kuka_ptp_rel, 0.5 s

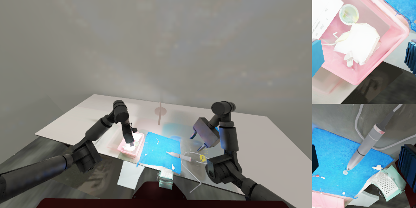R joints 146 -108 89 82 12 -138 -81, 344 -241 145, -8 28 -96, -96 -26 0, 74. L joints -130 -96 140 -94 -31 123 4, 374 189 146, 0 1 -100, -92 -40 0, 74. Torso joints 194. Base. Camera 56 1 701, 78 2 -62, 1 -100 -2

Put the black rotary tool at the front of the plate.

SET_base({forward 25.8, left 0.3, turn_left 0.40})
